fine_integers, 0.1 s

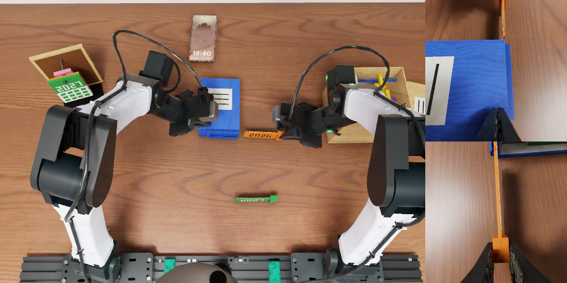R 323 -159 39, 3 58 -82, 100 -5 0, 12. L 341 38 74, -4 -72 -70, -100 5 0, 0. Camera 3 20 883, 34 0 -94, 0 -100 0
32311,-15949,3851,-19233,-18201,-6084,1152,34125,3767,7355,16964,-17950,7205,0

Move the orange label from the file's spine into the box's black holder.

32668,-15692,3893,-19115,-18369,-6091,0,33331,4822,4676,17725,-17863,6039,0
